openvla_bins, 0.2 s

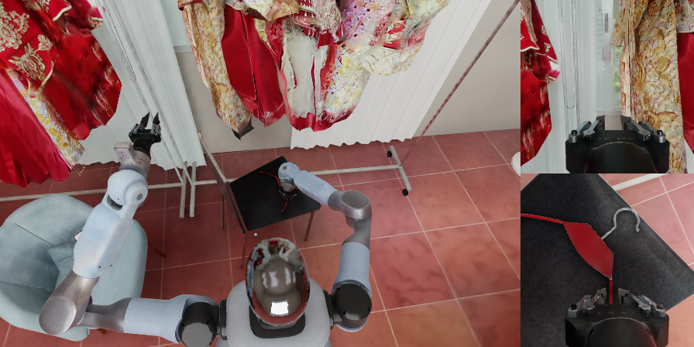R 144 129 1604, 6 45 89, 97 18 -15, 22. L -349 -190 996, 1 -78 63, 100 -1 -3, 27. Camera 1872, -2 -57 -82

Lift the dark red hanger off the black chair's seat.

128 128 129 126 128 128 0 128 128 128 128 128 128 68
